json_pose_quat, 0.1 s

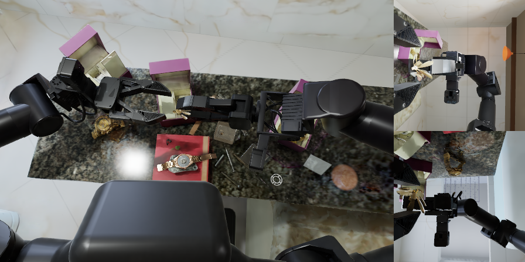R 337 5 204, 9 98 -18, 2 18 98, 40. L 342 50 203, -8 -100 3, -100 8 0, 55. Camera 113 -52 761, 29 4 -96, 9 -100 -1
{"right": {"position": [0.337, 0.005, 0.204], "rotation": [0.027, 0.035, 0.767, 0.641], "gripper": 0.040}, "left": {"position": [0.342, 0.050, 0.203], "rotation": [0.528, 0.469, -0.513, 0.488], "gripper": 0.055}}

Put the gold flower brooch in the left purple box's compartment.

{"right": {"rotation": [0.026, 0.035, 0.766, 0.641], "gripper": 0.035}, "left": {"position": [0.341, 0.042, 0.203], "rotation": [0.530, 0.468, -0.513, 0.486], "gripper": 0.056}}
